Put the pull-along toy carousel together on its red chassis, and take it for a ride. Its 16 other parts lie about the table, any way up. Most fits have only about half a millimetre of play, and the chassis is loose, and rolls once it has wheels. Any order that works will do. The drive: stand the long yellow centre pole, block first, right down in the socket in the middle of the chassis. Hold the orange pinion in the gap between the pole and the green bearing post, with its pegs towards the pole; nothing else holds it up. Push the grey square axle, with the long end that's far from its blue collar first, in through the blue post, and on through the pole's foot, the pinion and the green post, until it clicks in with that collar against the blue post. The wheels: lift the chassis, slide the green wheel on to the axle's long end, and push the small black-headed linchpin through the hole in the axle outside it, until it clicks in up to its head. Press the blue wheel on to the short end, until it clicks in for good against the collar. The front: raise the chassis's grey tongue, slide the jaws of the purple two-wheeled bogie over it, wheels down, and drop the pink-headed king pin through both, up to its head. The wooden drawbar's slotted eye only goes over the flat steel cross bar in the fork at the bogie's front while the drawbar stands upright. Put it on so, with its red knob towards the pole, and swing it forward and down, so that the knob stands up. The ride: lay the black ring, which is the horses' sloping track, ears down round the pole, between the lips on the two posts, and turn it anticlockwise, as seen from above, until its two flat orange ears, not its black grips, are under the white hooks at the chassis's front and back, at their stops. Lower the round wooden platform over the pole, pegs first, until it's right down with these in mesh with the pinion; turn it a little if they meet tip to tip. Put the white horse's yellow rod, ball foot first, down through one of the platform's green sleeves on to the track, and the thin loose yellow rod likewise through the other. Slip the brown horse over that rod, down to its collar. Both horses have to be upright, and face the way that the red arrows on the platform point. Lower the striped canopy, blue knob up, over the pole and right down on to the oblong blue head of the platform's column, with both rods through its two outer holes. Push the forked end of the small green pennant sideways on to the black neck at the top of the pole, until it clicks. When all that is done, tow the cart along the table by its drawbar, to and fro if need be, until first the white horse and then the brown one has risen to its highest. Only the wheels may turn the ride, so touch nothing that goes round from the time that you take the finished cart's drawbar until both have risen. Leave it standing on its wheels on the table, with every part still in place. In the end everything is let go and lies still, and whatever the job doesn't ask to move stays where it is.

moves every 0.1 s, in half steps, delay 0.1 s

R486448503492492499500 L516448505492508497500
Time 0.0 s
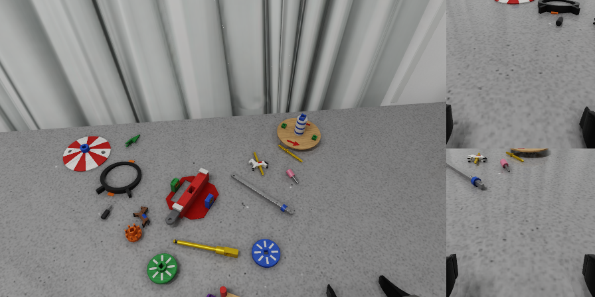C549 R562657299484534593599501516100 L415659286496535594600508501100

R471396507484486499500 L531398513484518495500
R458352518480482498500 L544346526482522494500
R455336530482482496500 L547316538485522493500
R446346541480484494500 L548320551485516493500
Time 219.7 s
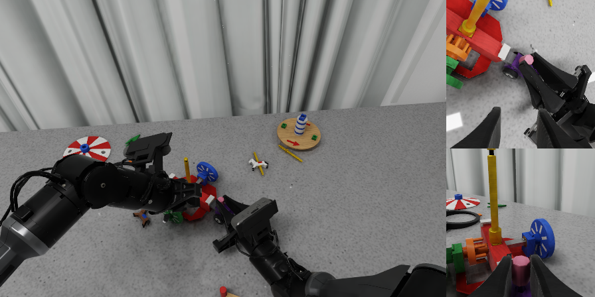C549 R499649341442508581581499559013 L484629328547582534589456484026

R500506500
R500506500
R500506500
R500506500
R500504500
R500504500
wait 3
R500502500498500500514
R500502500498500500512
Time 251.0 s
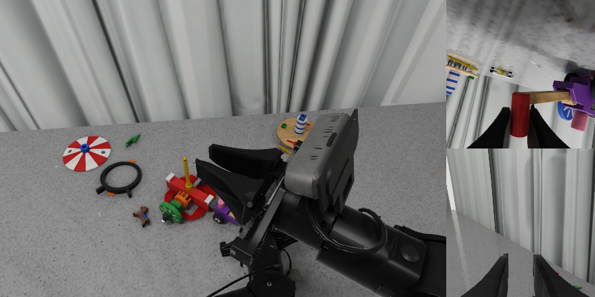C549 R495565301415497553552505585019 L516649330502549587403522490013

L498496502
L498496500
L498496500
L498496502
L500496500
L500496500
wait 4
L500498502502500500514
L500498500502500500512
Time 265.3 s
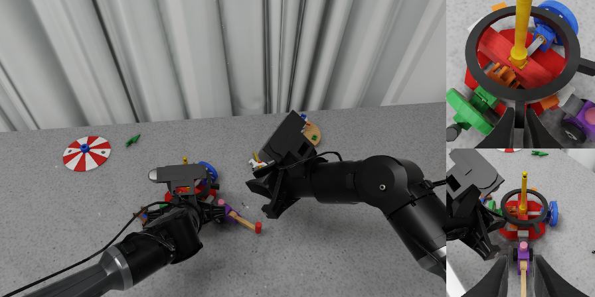C549 R513613328436565542555501583019 L482650338496576565600499507007

L496510496
L496508498
L498504498
hold
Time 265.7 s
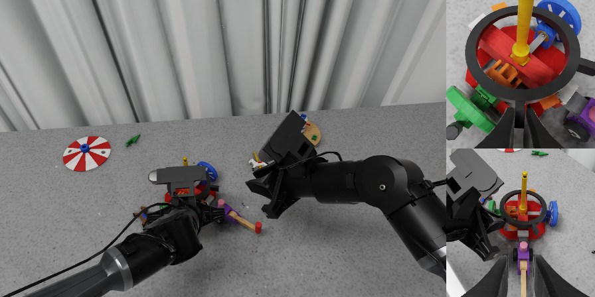C549 R513613328436565542555501583019 L482651338496577564600499507007

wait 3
L500506500
L500512500
L500512500
L500514500
L500516500
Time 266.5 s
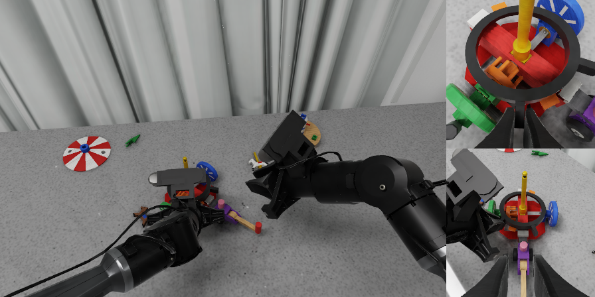C549 R513613328436565542555501583019 L481652337496577564600500507007

L500514500
L500508500
hold
hold
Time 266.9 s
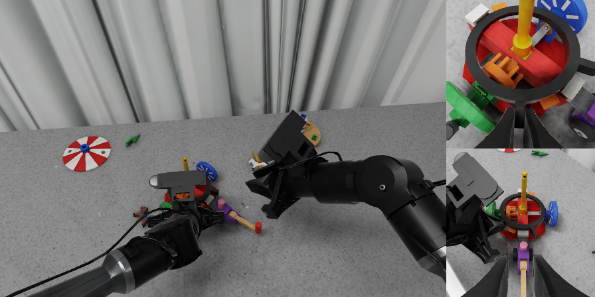C549 R513613328436565542555501583019 L481654337496576564600500507007

hold
L500502500498500500514
L500502500498500500508
hold
hold
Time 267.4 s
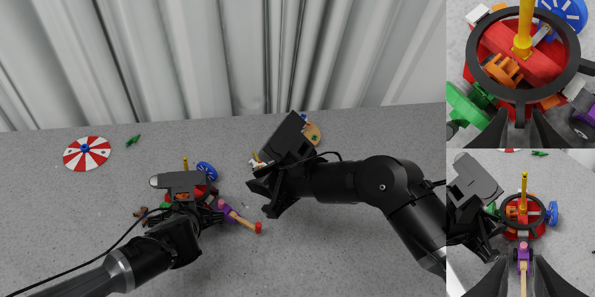C549 R513613328436565542555501583019 L481654338496577564600500507015

hold
hold
hold
L506498501500494500500
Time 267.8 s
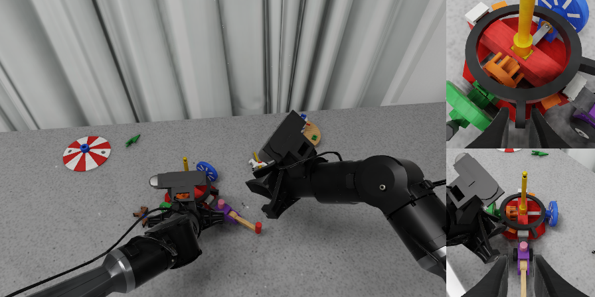C549 R513613328436565542555501583019 L481654337496577564600500506015

L512496501500488500500
L512496501500486500500
L512496499500484500500
L514494499500484500500
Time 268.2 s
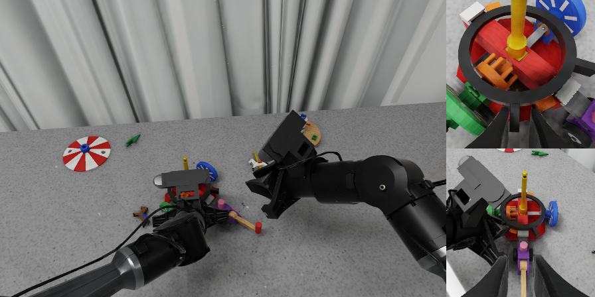C549 R513613328436565542555501583019 L483655338493577563599500511015

L512494499500484500500
L512494499500484500500
L512494499500482500500
L512494499500484500500
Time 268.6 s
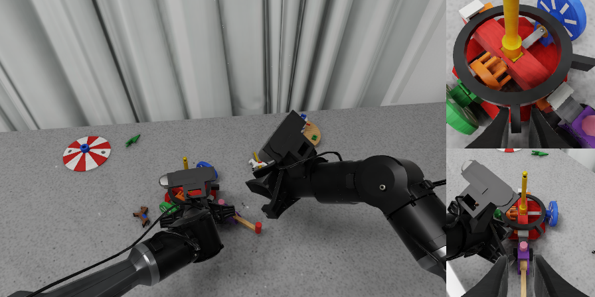C549 R513613328436565542555501583019 L486655339488577562598500519015

L512492499502484500500
L510492501502482500500
L508492499500484500500
L504490498502490500500
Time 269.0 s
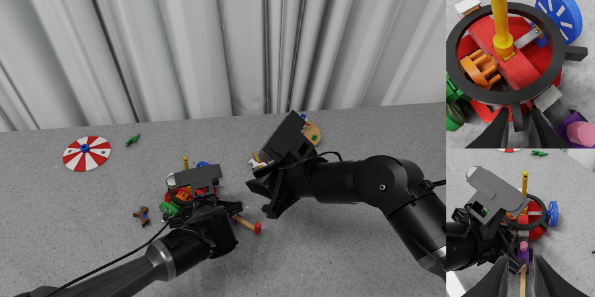C549 R513613328436565542555501583019 L488655340483577561596500527015

L502490496502494500500
L502490496
L502490496
L500490496
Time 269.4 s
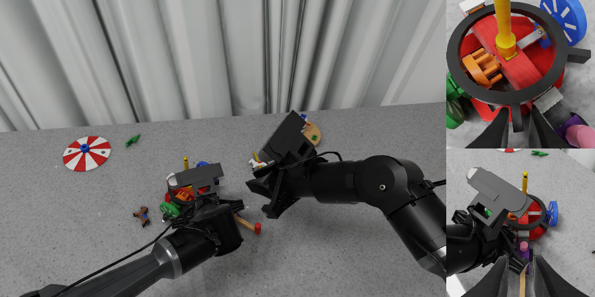C549 R513613328436565542555501583019 L488655340481578560595500530015

L500490496
L500492498
L500492498
L498492500
